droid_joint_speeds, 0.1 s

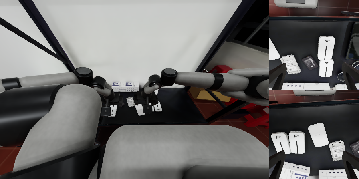R joints -56 47 -70 -130 -33 -15 -85, 335 -6 191, 0 0 -100, 3 100 0, 89. L joints -16 96 -18 -149 -27 -42 -70, 322 198 190, 0 1 -100, -5 100 0, 89. Torso joints 708. Base. Camera 62 62 608, 70 0 -72, 0 -100 0

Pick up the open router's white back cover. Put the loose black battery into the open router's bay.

[0.00, 0.00, 0.00, 0.00, 0.00, 0.00, 0.00, 0.01, 0.00, 0.00, 0.00, 0.00, 0.00, 0.00, 0.00, 0.01, 0.000, 0.049, -0.005, 0.00]
